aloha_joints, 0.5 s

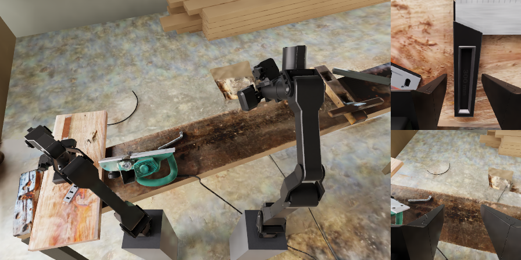R joints 1 87 115 -75 -23 -21, 345 -157 380, 62 40 -67, 53 -85 -2, 45. L joints 54 119 93 -66 0 -46, 224 540 47, -2 -4 -100, 98 17 -3, 45. Camera -183 3 947, 55 3 -83, 1 -100 -3
[0.950, 2.081, 1.615, -1.153, 0.008, -0.795, 0.52, 0.020, 1.518, 2.014, -1.317, -0.402, -0.366, 0.53]

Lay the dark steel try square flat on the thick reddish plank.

[0.952, 2.061, 1.698, -1.258, 0.008, -0.794, 0.56, 0.020, 1.518, 2.014, -1.317, -0.402, -0.366, 0.53]
